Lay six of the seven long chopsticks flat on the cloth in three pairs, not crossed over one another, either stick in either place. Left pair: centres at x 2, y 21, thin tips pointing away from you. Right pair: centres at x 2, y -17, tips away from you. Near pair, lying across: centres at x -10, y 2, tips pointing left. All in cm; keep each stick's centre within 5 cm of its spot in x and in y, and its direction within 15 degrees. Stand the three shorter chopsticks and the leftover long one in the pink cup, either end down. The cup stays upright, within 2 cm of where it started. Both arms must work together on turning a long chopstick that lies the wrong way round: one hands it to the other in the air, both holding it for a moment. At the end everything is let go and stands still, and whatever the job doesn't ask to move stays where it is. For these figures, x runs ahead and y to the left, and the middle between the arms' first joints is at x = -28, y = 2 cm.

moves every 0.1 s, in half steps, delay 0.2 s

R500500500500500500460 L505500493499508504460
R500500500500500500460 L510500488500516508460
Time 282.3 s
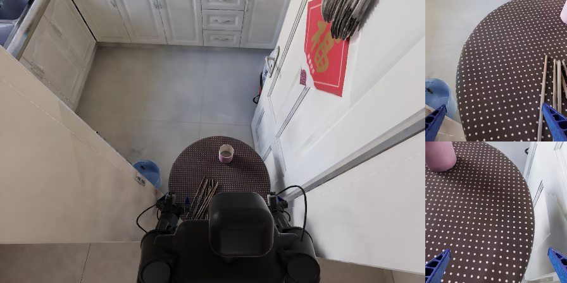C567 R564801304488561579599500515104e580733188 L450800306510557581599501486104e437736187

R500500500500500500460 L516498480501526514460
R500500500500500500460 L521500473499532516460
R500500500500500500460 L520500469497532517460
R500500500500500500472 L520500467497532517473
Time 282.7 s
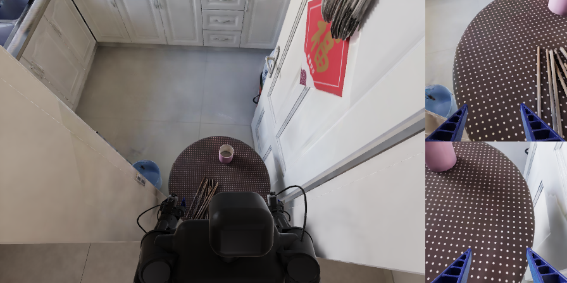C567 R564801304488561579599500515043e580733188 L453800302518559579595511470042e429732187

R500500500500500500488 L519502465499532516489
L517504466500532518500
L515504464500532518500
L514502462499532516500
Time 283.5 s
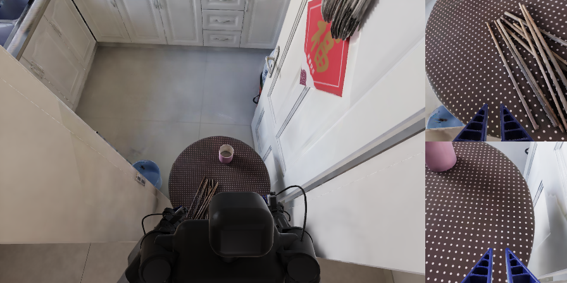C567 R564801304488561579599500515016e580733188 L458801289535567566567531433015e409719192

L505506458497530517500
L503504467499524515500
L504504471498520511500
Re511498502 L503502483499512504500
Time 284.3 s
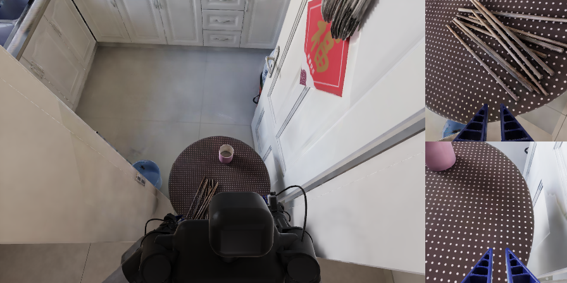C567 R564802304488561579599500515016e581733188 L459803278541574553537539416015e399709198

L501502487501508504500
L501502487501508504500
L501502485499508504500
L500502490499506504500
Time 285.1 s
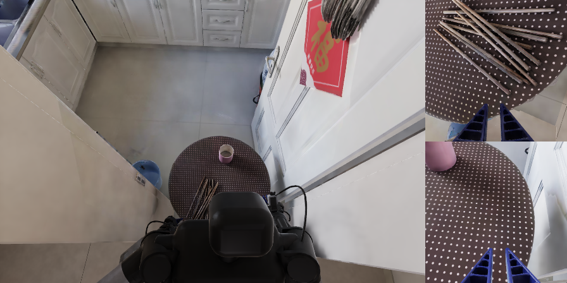C567 R564801304488561579599500515016e581734189 L459804274542576549526541413015e398707200

R488502521489504498500 L508504517496492499500
R476504540479508498500 L514510536491484498500
R465494557482508500500 L525508558491478496500
R468498552481506498500e492584596 L526510566489476496500
R477496536488504501500e518552574 L523504550493484495500
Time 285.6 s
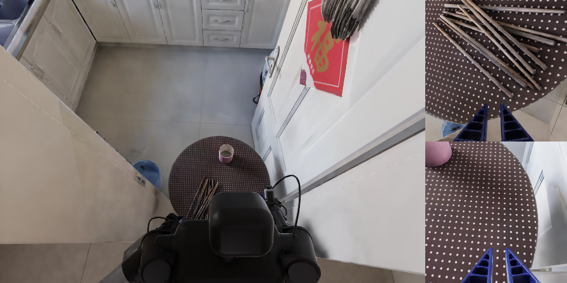C567 R560803309493571571599500510016e577744197 L460806279537580548535535413015e399716202

R490494519 L523506550493482495500
L525514558487474497500
R502504498e526498509 L520506547493484497500
R502504498e533496509 L522506544493482497500
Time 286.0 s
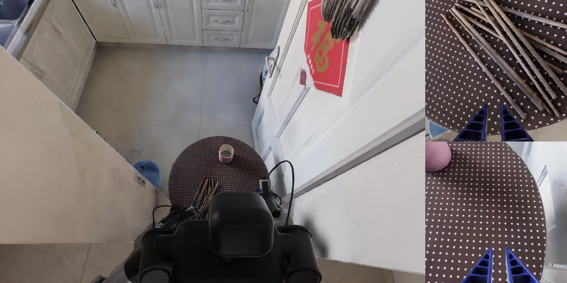C567 R557802314494574567600500509016e578752207 L465809290531583546550527418015e405733208

L525516552487472497500
L533514567487472495500
L532516565485472497500
Re518498506 L534514562485470497500
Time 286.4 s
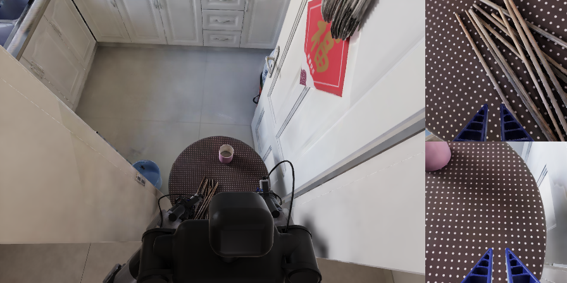C567 R558802314494574567600500509016e582751208 L469811300525586544564519425015e416749218

Re520498508 L535514560487470495500
L534514556487472497500
L532514555485470497500
L522508534491482498500
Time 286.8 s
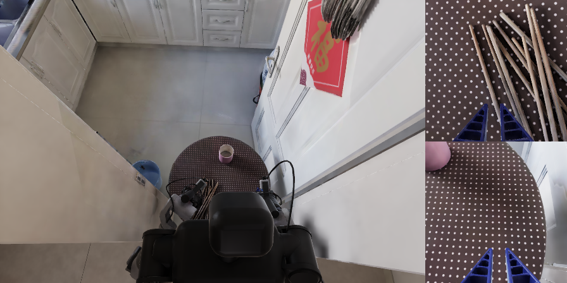C567 R558802314494574567600500509016e584751209 L476815312518590539579510439015e430761232

L518506529494486499500e509504553
L521510530489480498500e507500564
L524506534492484500500
Re511498506 L514506517496492499500
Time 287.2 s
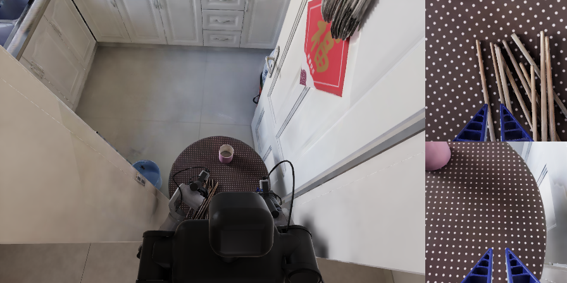C567 R558803314494574567600500509016e584751209 L481816319514593535587505452015e437764244

Re511498506 L513504514496492499500e495494536
L514504516494490499500e491492543
L512502520496494501500
L509504512496494499500
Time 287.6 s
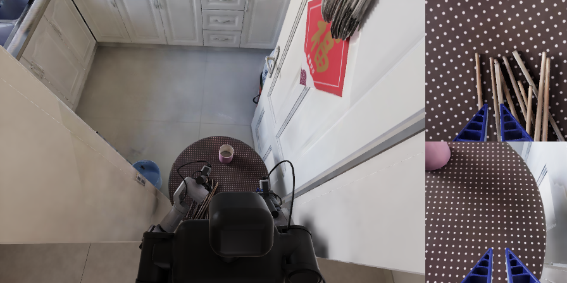C567 R558803314494574567600500509016e586751209 L484817323512594532591502458015e439763252

L510502510498494498500
L508502510498492498500e486490532
L508502509498494498500e479486535
L504502511498496500500
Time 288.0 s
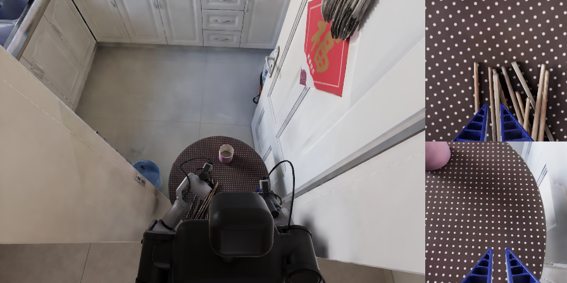C567 R558803314494574567600500509016e586751209 L486818324512595530593500463015e440762257

L508502509
L505500505
Le492494512
Le492494512
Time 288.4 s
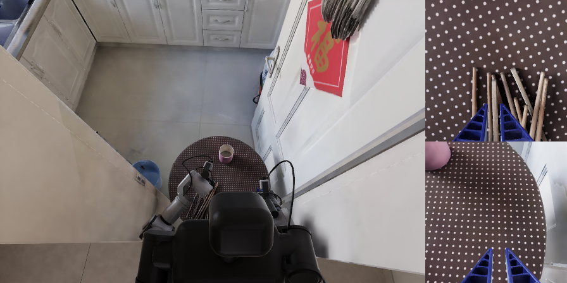C567 R558803314494574567600500509016e586751209 L487819326511595529593500464015e438761261

hold
hold
hold
hold
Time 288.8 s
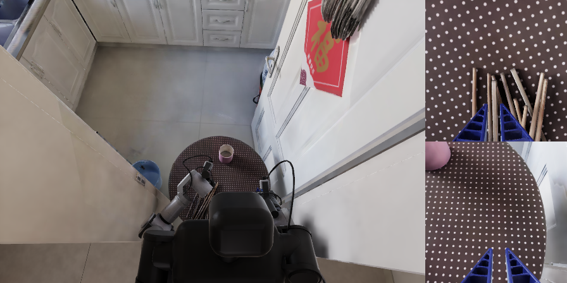C567 R558803314494574567600500509016e586751209 L487818326511595529593500464015e437761261

hold
L500520500500498500500
L498540500500496500500
L497540497
L499530496e493496506
L502518498e490494510
L498512500
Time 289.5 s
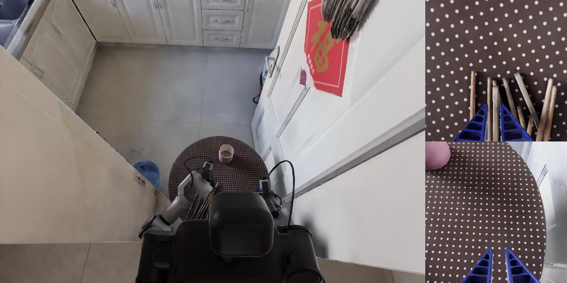C567 R558803314494574567600500509016e586751209 L487825326511595529594500466015e437761261

L502506500500500500485
L500502498500500500485
L500502498498500500495
L500502498498500500495
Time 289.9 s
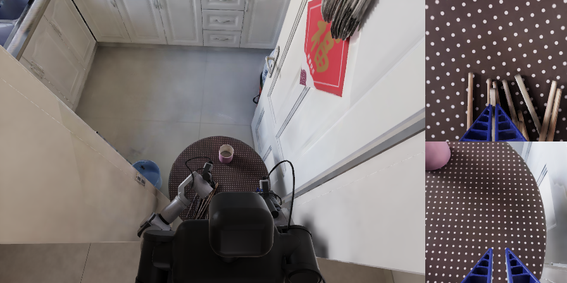C567 R558803314494574567600500509016e586751209 L487827327511595530594500466006e436760262

L500502498500500500495
L500494498
L500488498
L500474498
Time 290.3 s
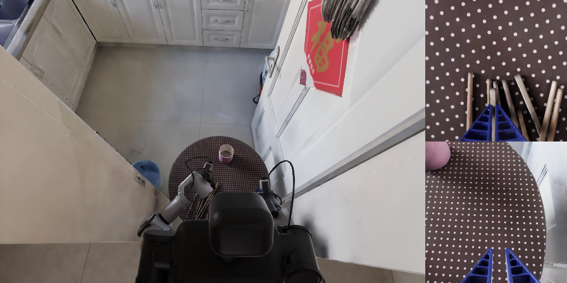C567 R558803314494574567600500509016e586751209 L487826327511595529594500466006e436760262

L498464500
L501454504e487488523
L501450504e485486528
L501468504
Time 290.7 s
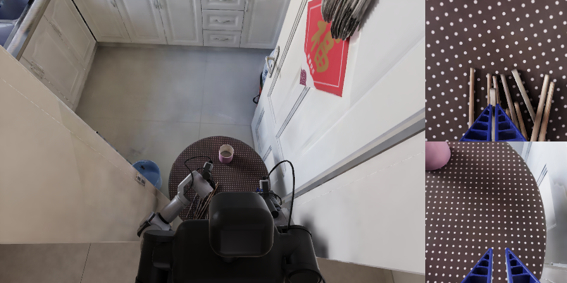C567 R558803314494574567600500509016e586751209 L487820326511595529594499467006e435760263

L502490502
hold
hold
hold
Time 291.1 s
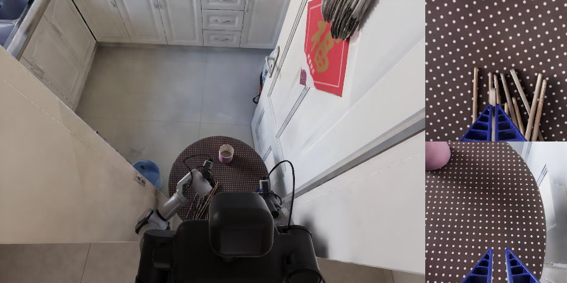C567 R558803314494574567600500509016e586751209 L487816326511595529594500466006e434758267

L501494512504498501495e504498507
L501480543515492505495e507494521
L506456585530486508495e512486538
L515428619544482507495e518480554
L526394640558480502495e524472562
L538362647567482500495e525464568
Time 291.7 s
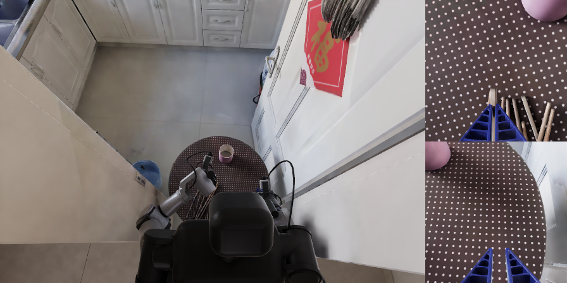C567 R558803314494574567600500509016e586751209 L487810339504589545597508475006e435756271

L550334641574486494495e529458569
L563312624577492488495e531454567
L569306596575496486495e529452561
L573312566568502485495e530452553
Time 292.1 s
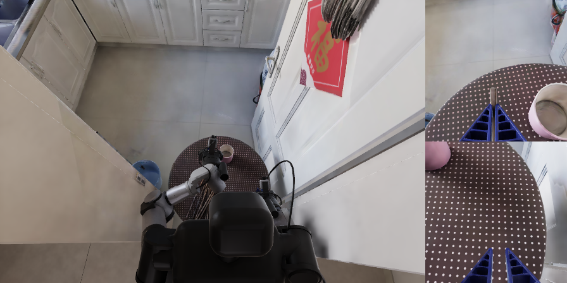C567 R558803314494574567600500509016e586751209 L495778369497555583599513496006e440749285

L571336538558508486495e525458542
L555374519545508488495e519466531
L536426507525506493495e512480518
L515472501510502498495e506492507
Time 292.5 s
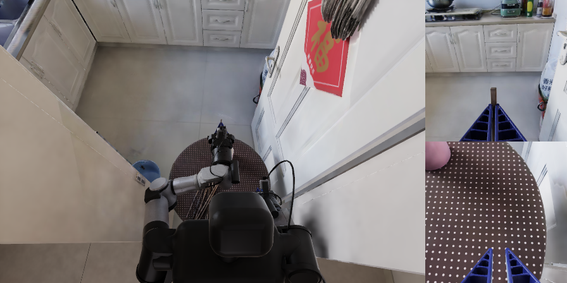C567 R558803314494574567600500509016e586751209 L509739382502508600600501498006e445740295

L504496499
hold
hold
hold
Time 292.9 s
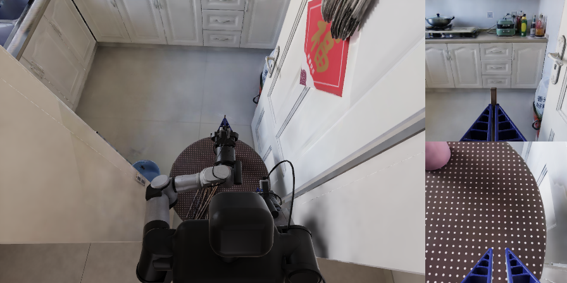C567 R558803314494574567600500509016e586751209 L511735382503503600600500497006e447738296

L502528500
L502558500
L500564500
L498562500
L500568500
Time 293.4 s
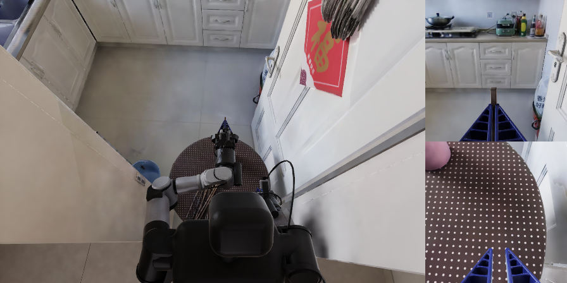C567 R558803314494574567600500509016e586751209 L511743383503503600600500497005e447740294

L498562498
L498560498
L500568500
L500558498e505504497
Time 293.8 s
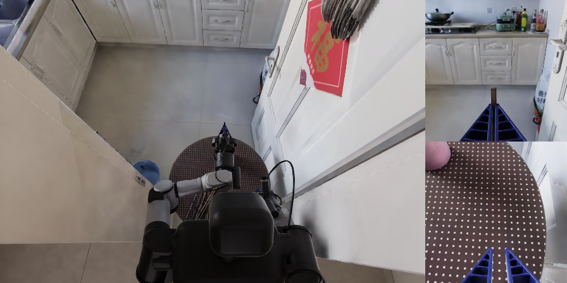C567 R558803314494574567600500509016e586751209 L511753383503503600600500497005e448743292

L498546498e504500499
L500542502
L500534500498500502514
L498516498498500502508
